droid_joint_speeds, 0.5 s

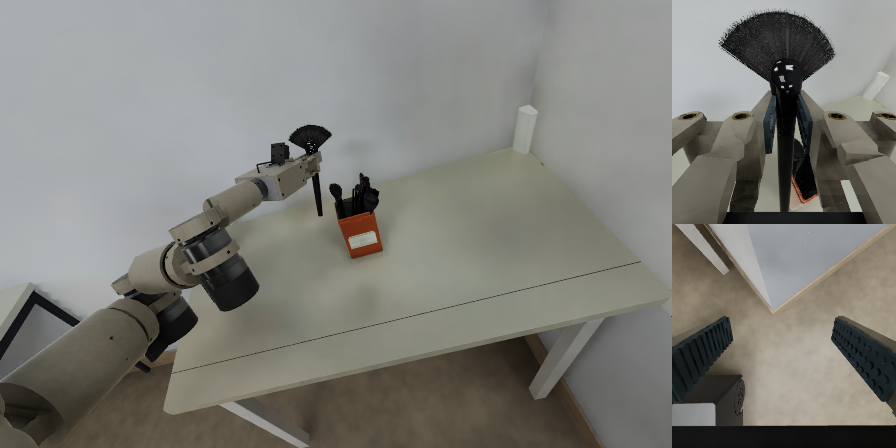R joints 117 -88 68 83 -11 -59 -154, 449 -434 -202, 41 -2 -91, -1 -100 2, 76. L joints 1 66 -27 -113 -1 97 -73, 696 407 274, 91 16 -38, 21 -98 8, 16. Base. Head 32 50. Camera 297 22 624, 51 49 -70, 47 -84 -25

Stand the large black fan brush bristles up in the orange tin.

[0.00, 0.00, 0.00, 0.00, 0.00, 0.00, 0.00, 0.00, 0.62, -0.39, 0.43, 0.32, 1.84, -1.19, -0.91, 1.00, 0.000, 0.000, 0.007, 0.00, 0.00]
